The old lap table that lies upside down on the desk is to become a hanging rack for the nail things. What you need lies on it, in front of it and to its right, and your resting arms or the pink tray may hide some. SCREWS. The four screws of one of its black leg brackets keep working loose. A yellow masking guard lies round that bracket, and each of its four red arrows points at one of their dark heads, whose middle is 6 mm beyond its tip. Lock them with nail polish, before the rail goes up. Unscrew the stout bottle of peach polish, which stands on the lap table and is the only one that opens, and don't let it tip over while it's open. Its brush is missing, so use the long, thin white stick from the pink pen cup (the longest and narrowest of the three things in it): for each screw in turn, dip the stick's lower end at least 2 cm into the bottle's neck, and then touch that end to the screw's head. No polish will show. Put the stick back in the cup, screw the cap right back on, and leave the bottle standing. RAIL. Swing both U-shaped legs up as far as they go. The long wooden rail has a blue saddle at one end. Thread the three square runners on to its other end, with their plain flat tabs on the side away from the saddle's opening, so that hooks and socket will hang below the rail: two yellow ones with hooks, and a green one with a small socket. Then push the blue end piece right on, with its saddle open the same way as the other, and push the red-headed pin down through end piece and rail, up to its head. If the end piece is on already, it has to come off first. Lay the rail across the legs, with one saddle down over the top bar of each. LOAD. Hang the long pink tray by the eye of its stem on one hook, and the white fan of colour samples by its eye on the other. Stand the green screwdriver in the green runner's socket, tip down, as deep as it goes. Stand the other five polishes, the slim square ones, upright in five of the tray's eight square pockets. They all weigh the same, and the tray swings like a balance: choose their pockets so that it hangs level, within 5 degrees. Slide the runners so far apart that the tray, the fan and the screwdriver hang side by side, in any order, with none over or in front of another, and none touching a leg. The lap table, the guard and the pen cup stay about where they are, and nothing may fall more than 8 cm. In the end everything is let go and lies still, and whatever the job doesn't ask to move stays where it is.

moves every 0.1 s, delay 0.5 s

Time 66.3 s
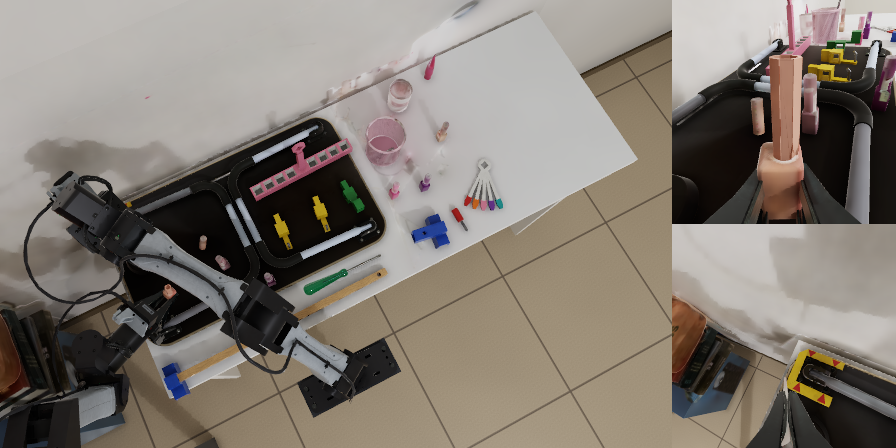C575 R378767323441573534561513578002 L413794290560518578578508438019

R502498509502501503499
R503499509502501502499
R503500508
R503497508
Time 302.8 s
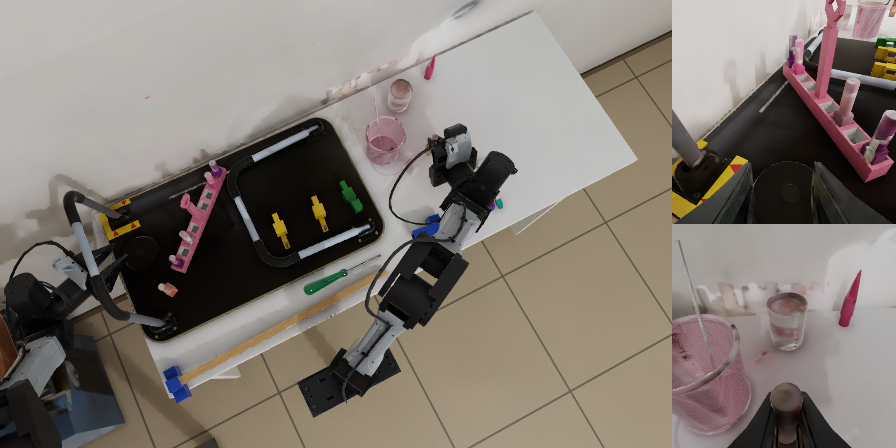C575 R549787372460533586591501542014 L384790311560525576579499438036

R465487467502490500490
R459486469502489500490
R456485474503488499490
R451488477503487500490
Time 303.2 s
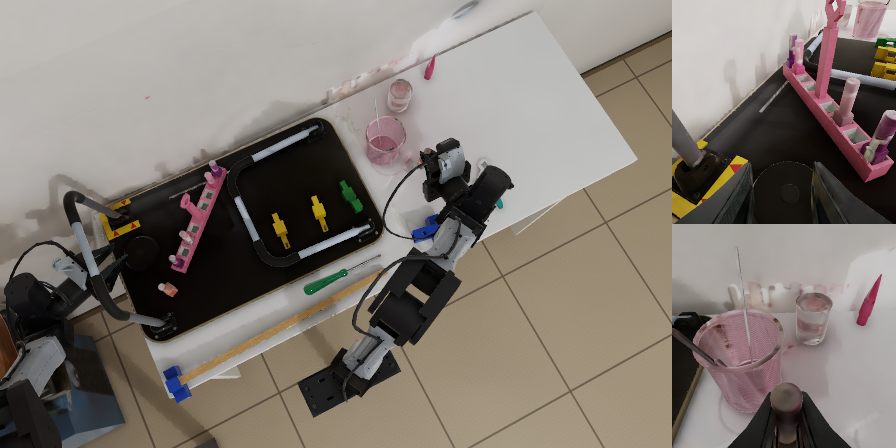C575 R543782362456532584588499547014 L384790311560525576579499438036

R461491482503490500490
R463492482502490500490
R462491481503490500490
R455489478503489500490
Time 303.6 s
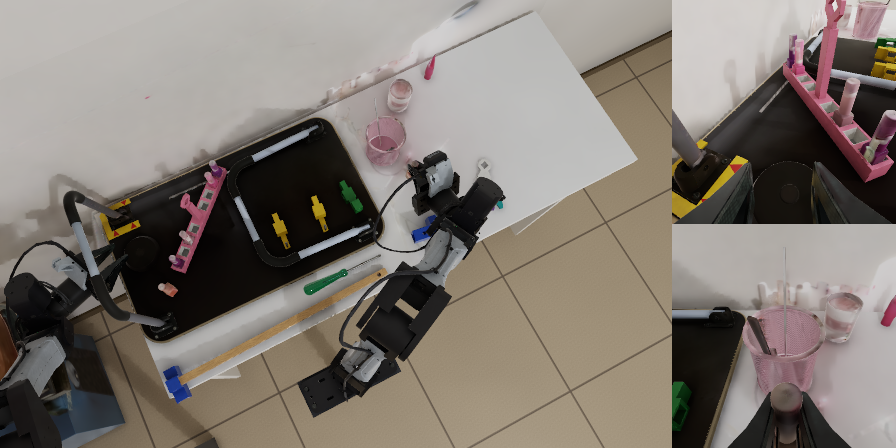C575 R534781354451533581585499552014 L384790311560525576579499438036

R464489482503491500490
R465489483503491500490
R464491482503490500490
R456493478503489501490
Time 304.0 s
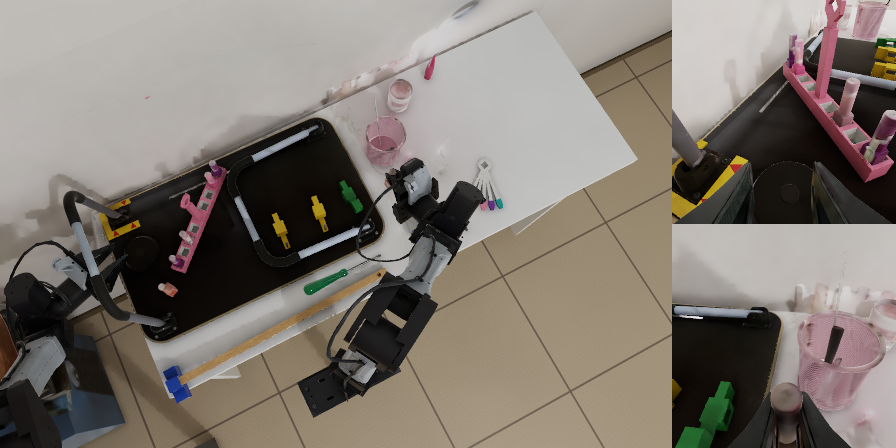C575 R521782349443533576580500560014 L384790311560525576579499438036

R466491483503491500490
R467490483503491500490
R465490483503491500490
R457493479502490501490
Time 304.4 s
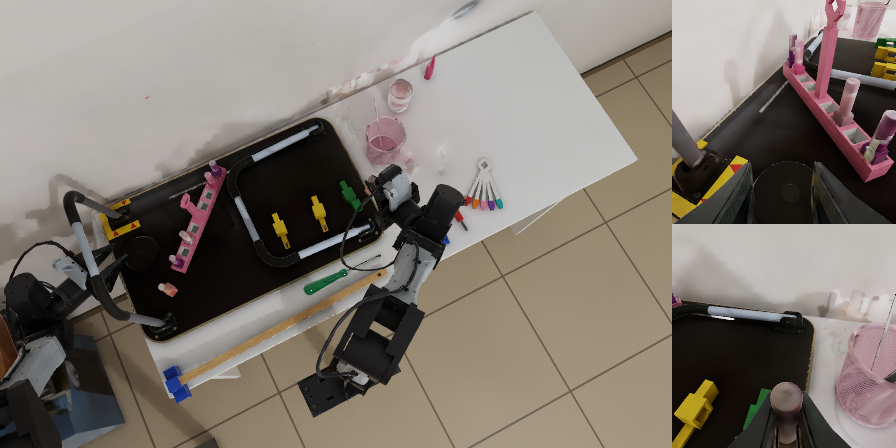C575 R512781345438533572576500565014 L384790311560525576579499438036

R467493483502493501490
R470493485502494501490
R469493485502494500490
R461494481502493500490
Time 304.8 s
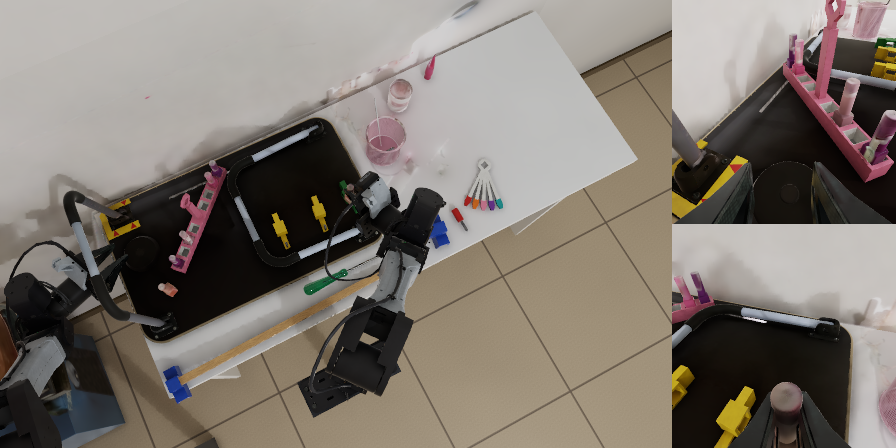C575 R498781340431532564568499573014 L384790311560525576579499438036

R471493486502495500490
R473493487502496500490
R471494487502496500490
R462495482501494500490
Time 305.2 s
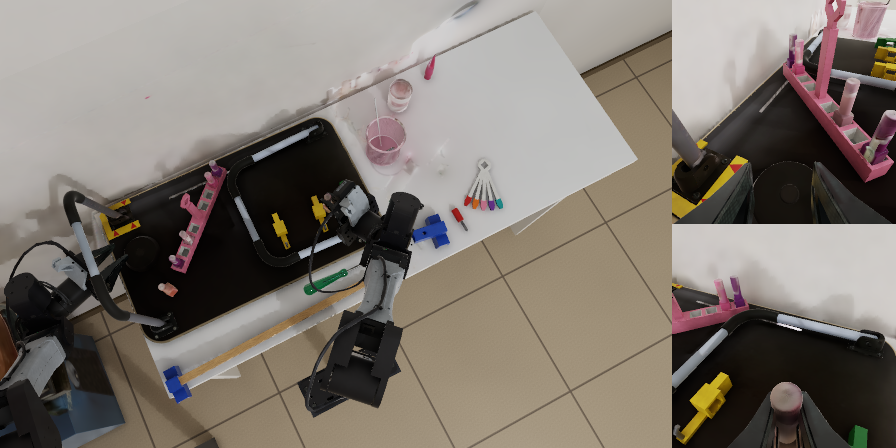C575 R486781335425532558561500579014 L384790311560525576579499438036

R472494487502496501490
R474493489502497501490
R472494488502496500490
R463494483502494500490
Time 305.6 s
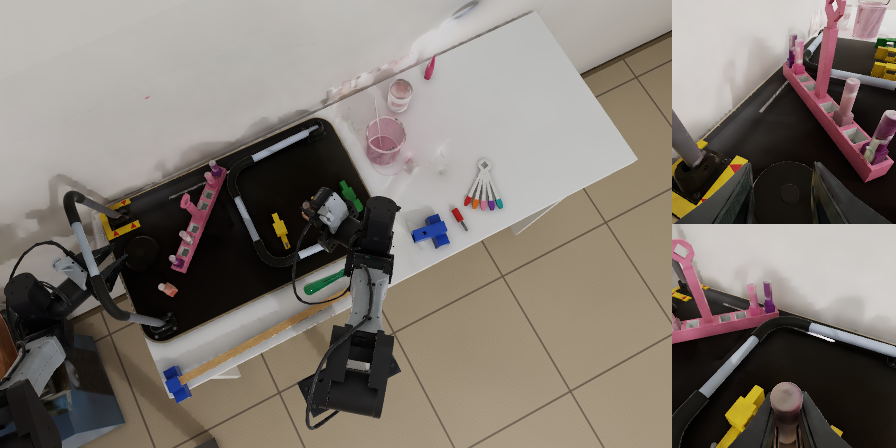C575 R475780330421532552555499584014 L384790311560525576579499438036

R473493488502496500490
R474493489502497501490
R472494489502497501490
R463494484502495501490
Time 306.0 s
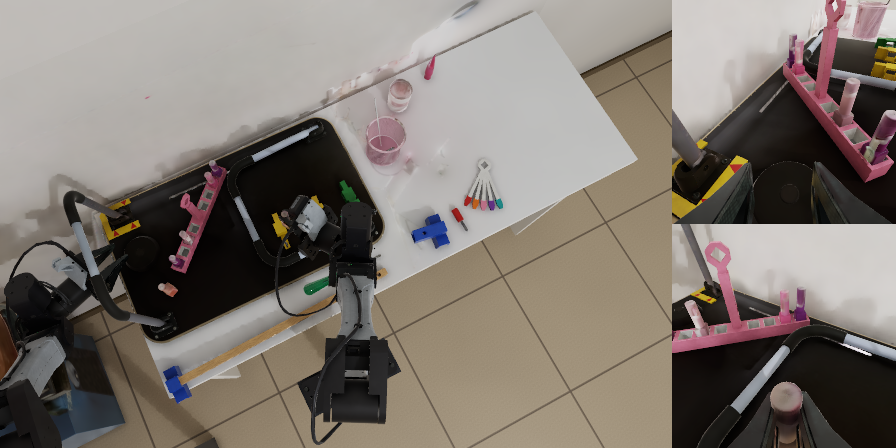C575 R466781326418532547550500587014 L384790311560525576579499438036

R474494489502497501490
R474493493503498501490
R471494495503498501490
R465496493502497501490
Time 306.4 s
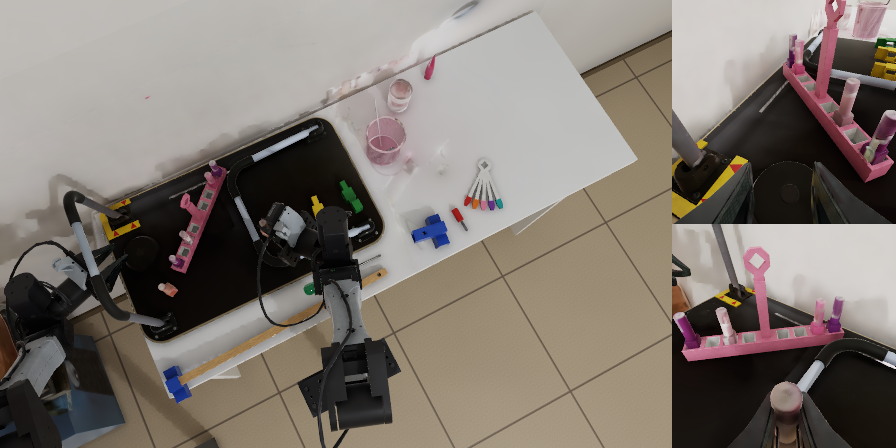C575 R455780321414532541543500590014 L384790311560525576579499438036

R462496502502498501490
R462493515503500501490
R468488521504501502490
R468487524505502503490
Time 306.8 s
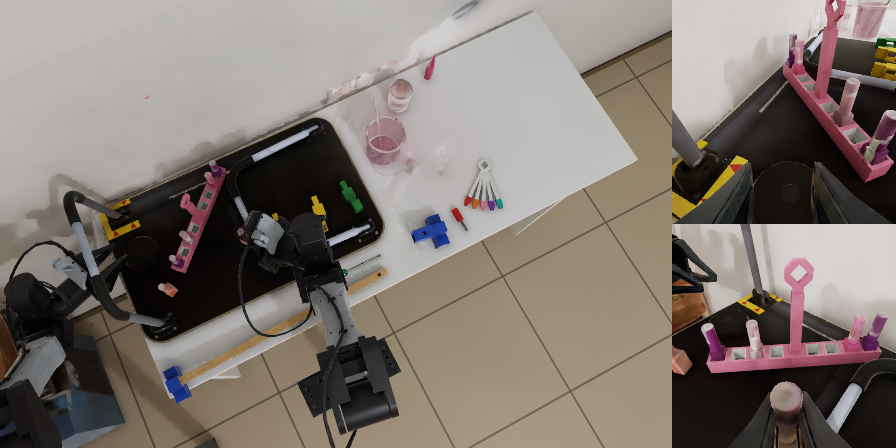C575 R445780317412532535536499593014 L384790311560525576579499438036

R467488525504502503490
R474490520504502503490
R476490520504502502490
R477489519504502502490
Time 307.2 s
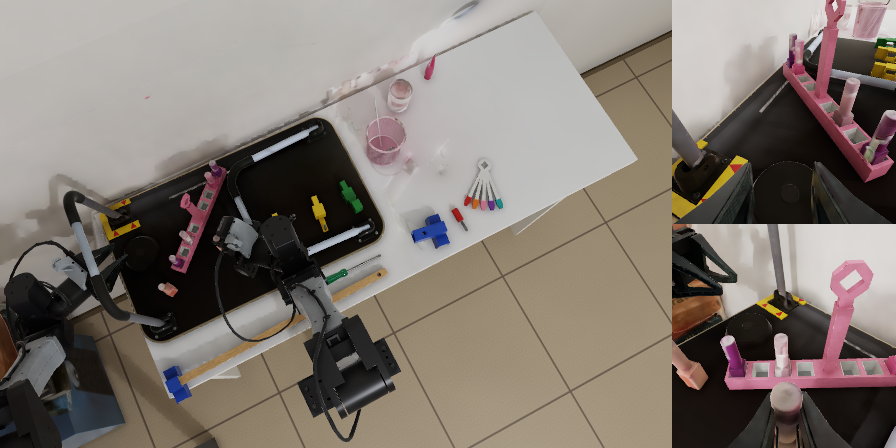C575 R431783317411534529531501595014 L384790311560525576579499438036

R475489519503501502490
R478490516503501503490
R488498511503501502490
R494504507503501502490
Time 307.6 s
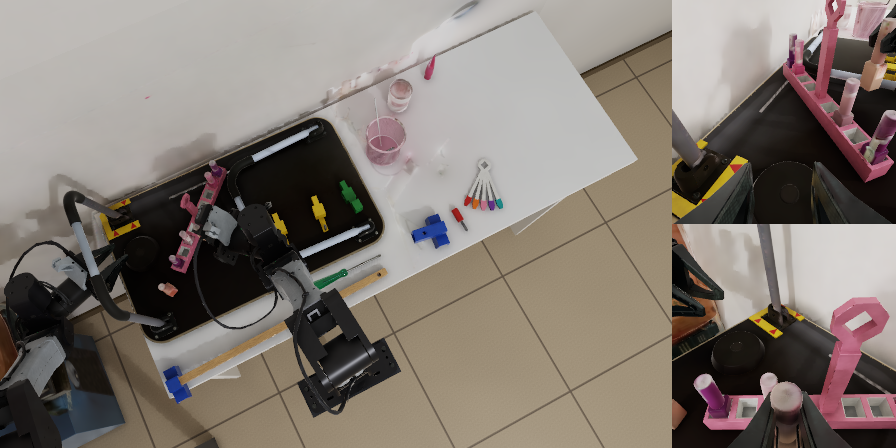C575 R423783322411534530532500595014 L384790311560525576579499438036

R497506505503501502490
R498501504503501502490
R498501502503501502490
R499502501502500502490
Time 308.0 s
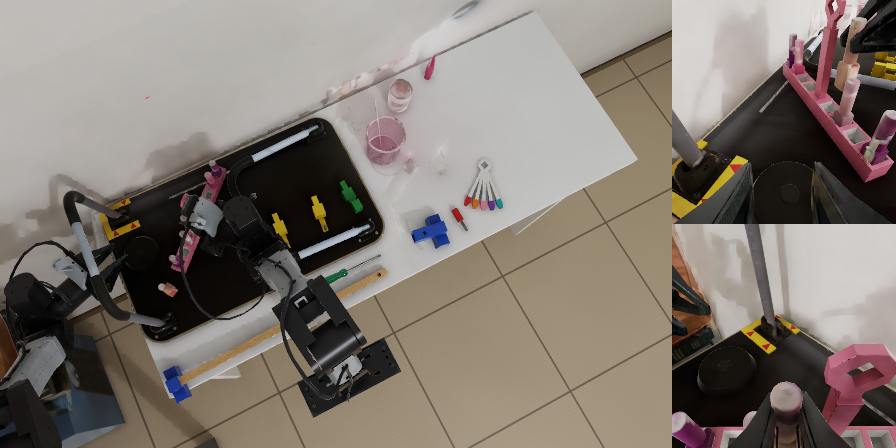C575 R417783326410533530531500595014 L384790311560525576579499438036

R499506500
R500508500
R500507500
R500505500
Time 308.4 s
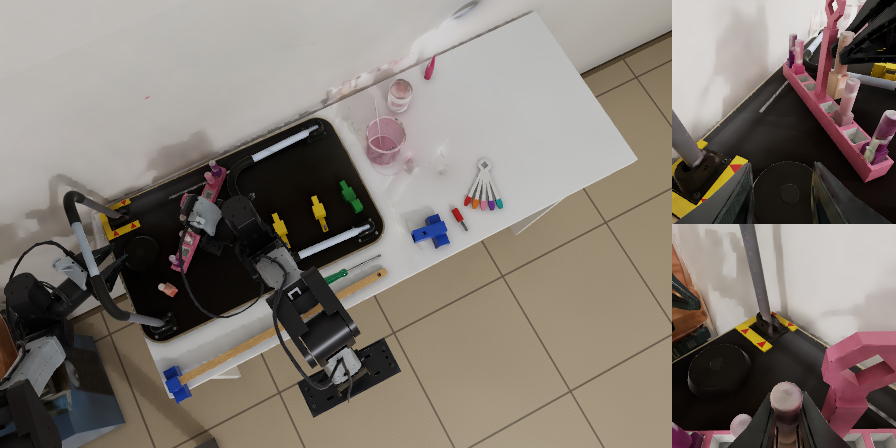C575 R416786327410532530532499595014 L384790311560525576579499438036

hold
hold
R500497499
R501497499
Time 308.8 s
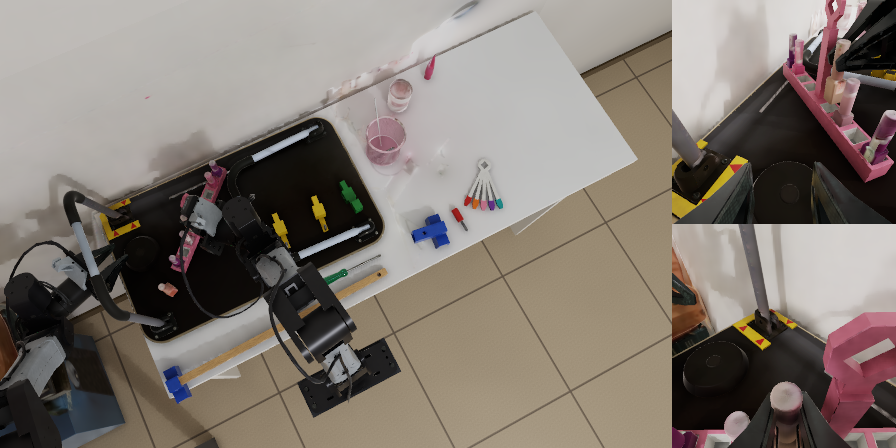C575 R416789327410533530532499595014 L384790311560525576579499438036

R501498499
R500498499
R500498500
hold
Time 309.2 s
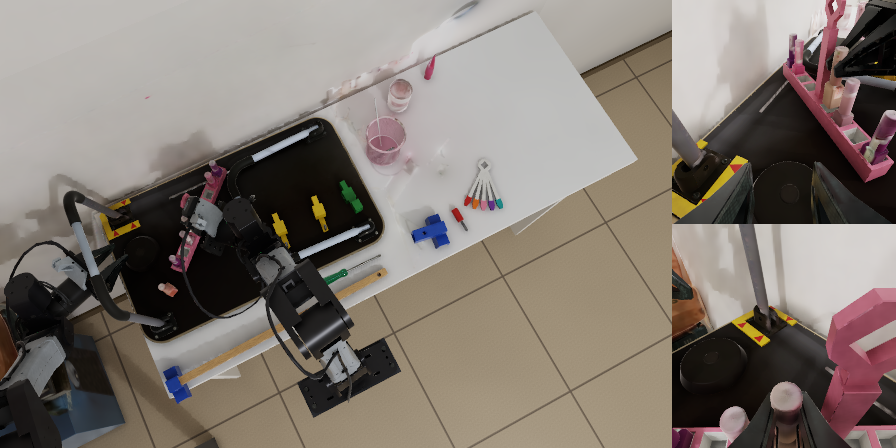C575 R416790327410532531532499595014 L384790311560525576579499438036

hold
hold
R500501499
R500502499
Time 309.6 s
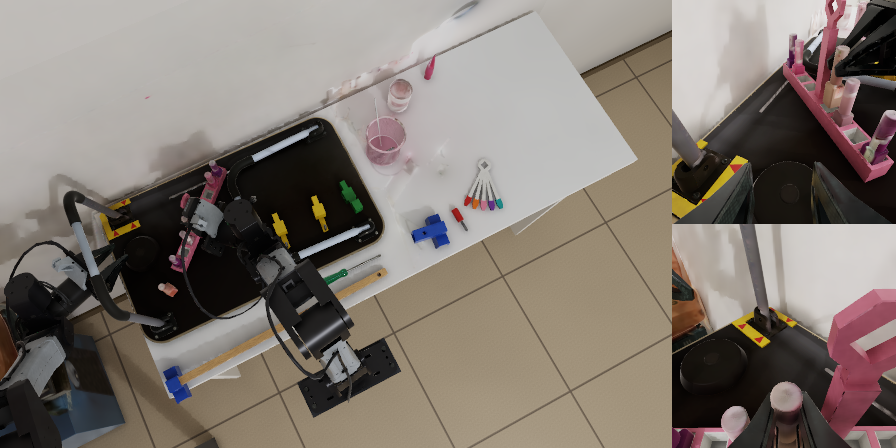C575 R416790327410531531532498595014 L384790311560525576579499438036

R500504499
R500505499
R500507499
R500509500
R500509500
R500509500
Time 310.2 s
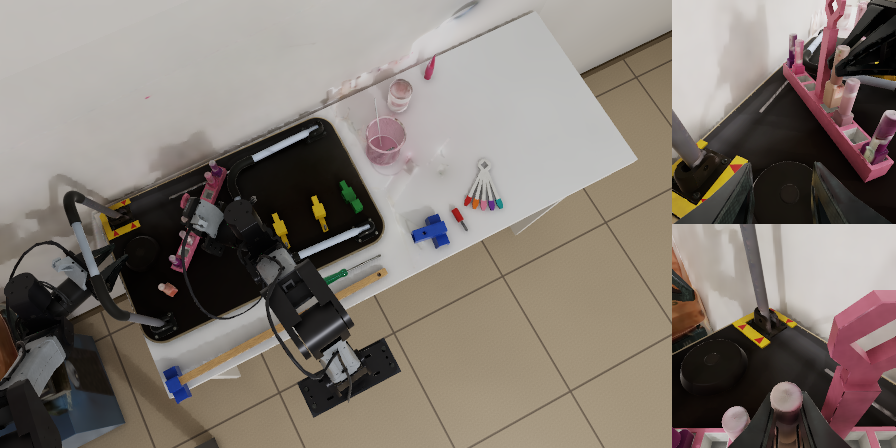C575 R416790327410531531532498595014 L384790311560525576579499438036

R500507500
R500506500
R500504500
R500504500
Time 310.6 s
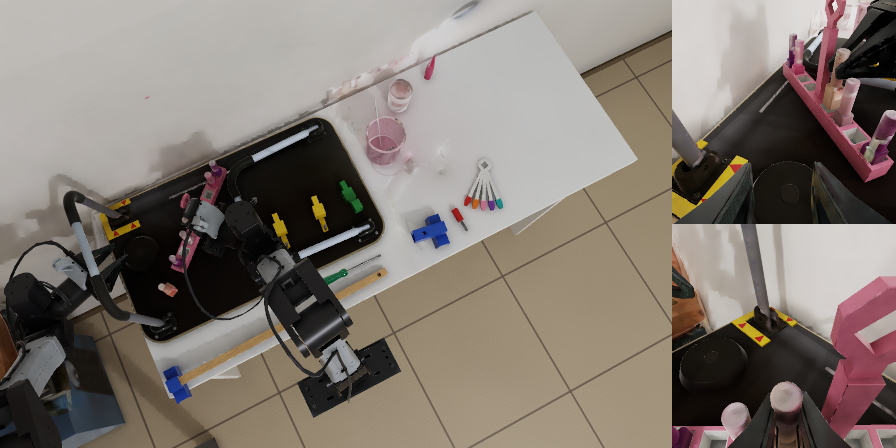C575 R416791327410531531532498595014 L384790311560525576579499438036

R500504500
R500504500
R500503500
R500502500
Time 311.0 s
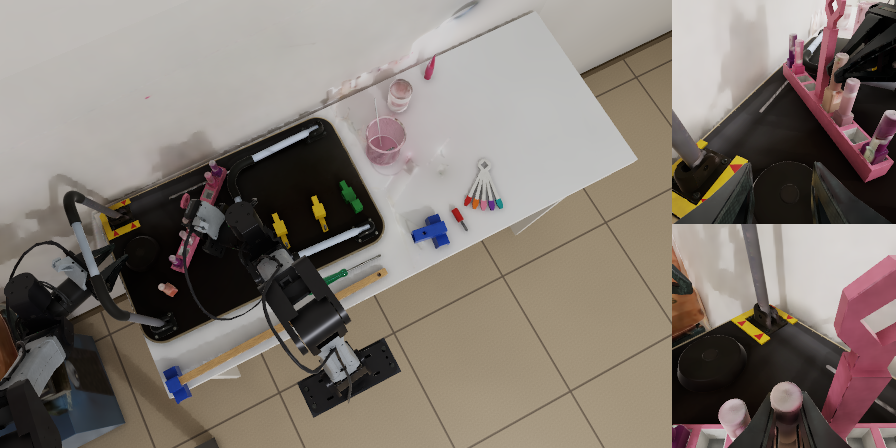C575 R416792327410530531532498595014 L384790311560525576579499438036

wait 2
R500504500 L501500485499501501500
R500507500 L501500470
R500506500 L503499471
R500505500 L500494467500502502500
R501503500 L499493464501503503500
R500504500 L501496454499503503500
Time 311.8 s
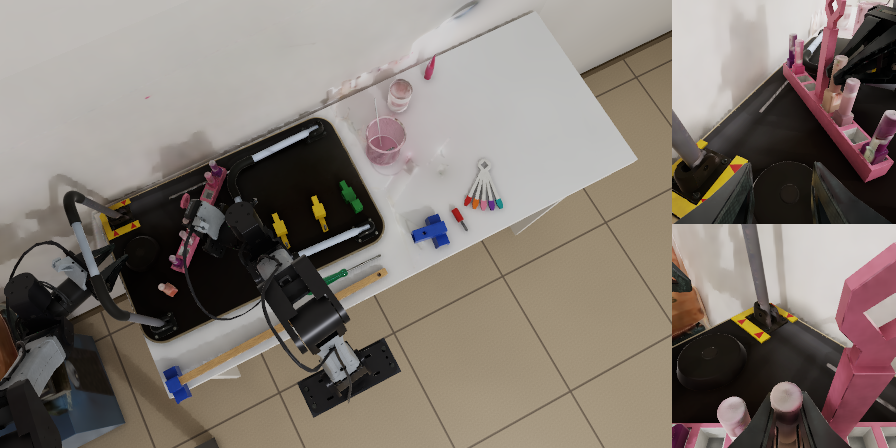C575 R416793327410531531532498595014 L385791309560526575578499438036

R500503500 L502497463499503502500
R500501500501500501514 L504498462499504502500
R501500500501500501508 L504500459498504502500
R501500500501500501506 L504501451498504502500
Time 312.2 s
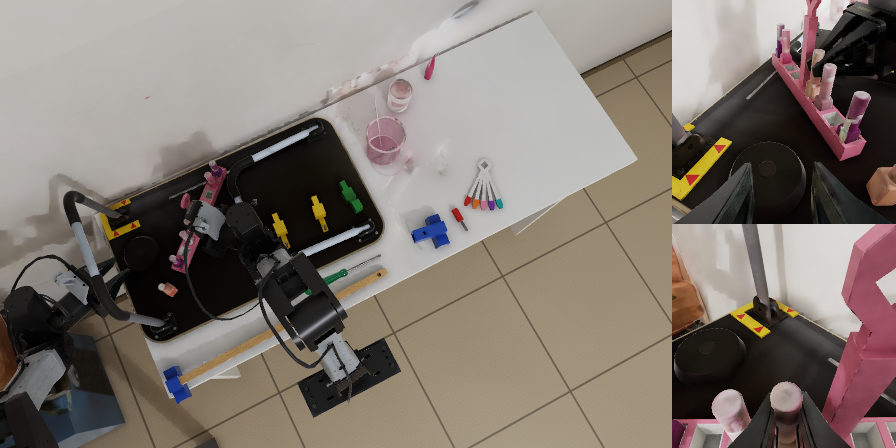C575 R416795327410531530532499595014 L385791301560528575578499438036

R509497498 L506499449498505502500
R516495496 L510500449497506502500
R517493495 L511502458497506501500
R519485498 L521504460494507502500
